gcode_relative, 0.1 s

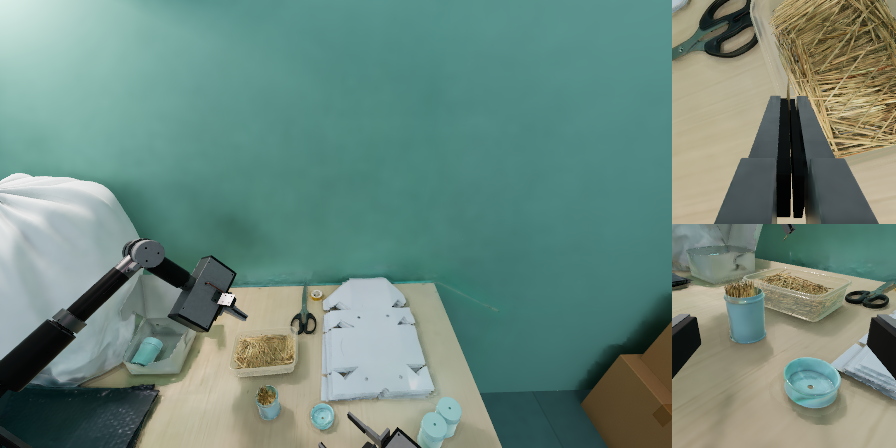R 423 1 101, 71 70 -11, 70 -71 0, 69. L 683 247 127, 14 -55 -82, -92 23 -31, 0. Base. Camera 138 1 770, 83 1 -55, 1 -100 -1

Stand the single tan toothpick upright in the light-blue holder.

T1 G91 G1 X0.0 Y0.0 Z0.0 A0.0 B0.0 C0.0 S68.9
T2 G91 G1 X-12.5 Y-6.6 Z6.3 A-5.5 B0.9 C3.7 S0.0
